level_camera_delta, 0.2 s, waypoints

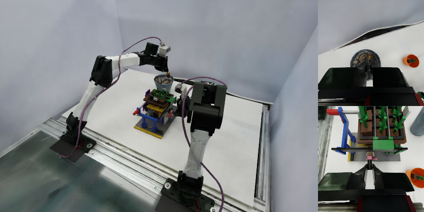R 88 585 658, -77 49 41, 48 1 88, 15. L 48 516 1023, 69 43 58, 66 -5 -75, 5. Camera 692, -1 63 77, 100 1 0

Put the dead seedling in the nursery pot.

R500500500500500500485 L496502511500497498495
